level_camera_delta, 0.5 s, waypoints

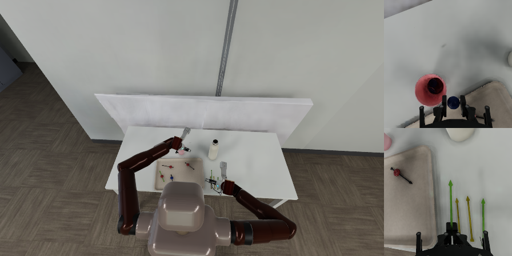R 156 1175 470, -26 83 50, 94 33 -5, 3. L -43 1115 701, 19 90 40, 90 0 -43, 25. Camera 1232, 1 77 63, 100 -1 0

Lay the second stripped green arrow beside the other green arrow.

R564512474492500495497 L469494520505490497485
